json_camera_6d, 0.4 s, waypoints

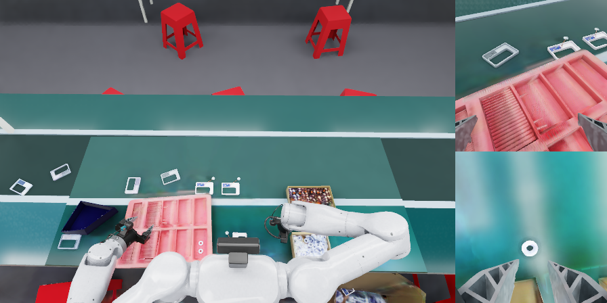R 246 365 1224, -3 49 87, 20 -85 49, 23. L -362 311 1157, 33 -30 89, 91 34 -22, 83. Camera 1319, -1 -53 -85
{"right": {"position": [0.246, 0.365, 1.224], "rotation": [-0.980, -0.188, 0.068, 0.197, -0.851, 0.486], "gripper": 0.023}, "left": {"position": [-0.362, 0.311, 1.157], "rotation": [0.242, -0.889, -0.390, 0.913, 0.344, -0.218], "gripper": 0.083}}

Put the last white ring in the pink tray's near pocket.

{"right": {"position": [0.255, 0.382, 1.243], "rotation": [-0.982, -0.148, 0.116, 0.187, -0.830, 0.525], "gripper": 0.028}, "left": {"position": [-0.362, 0.311, 1.157], "rotation": [0.242, -0.889, -0.390, 0.913, 0.344, -0.218], "gripper": 0.083}}
